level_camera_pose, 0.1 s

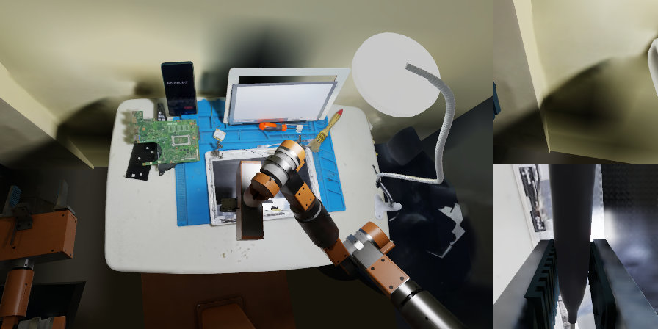R 103 755 98, 0 100 0, -1 0 100, 14. L -350 722 126, -14 34 93, 99 -3 16, 88. Camera 806, 15 95 27, 99 -15 0
R526689274500600500499500600014 L412681281486534593599497516088

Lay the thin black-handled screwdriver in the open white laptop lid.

R527692282500600500507500600000
